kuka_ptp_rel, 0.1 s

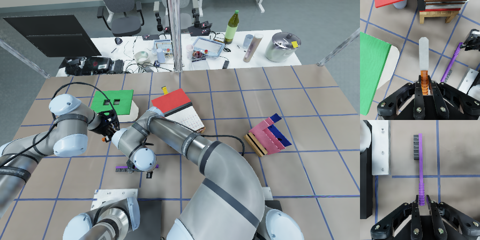R joints 140 -49 75 55 84 140, 244 167 55, 0 17 -99, 100 0 0, 26. L joints -74 -79 -125 -66 89 83, 398 349 179, 0 0 -100, -91 -41 0, 21. Camera 181 -34 810, 42 3 -91, -2 -100 -5

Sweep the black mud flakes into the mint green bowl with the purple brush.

R: PTP_REL {A1 0.01, A2 0.06, A3 0.01, A4 -0.07, A5 0.01, A6 0.01}
R: GRIP(28.1)
L: GRIP(0.0)
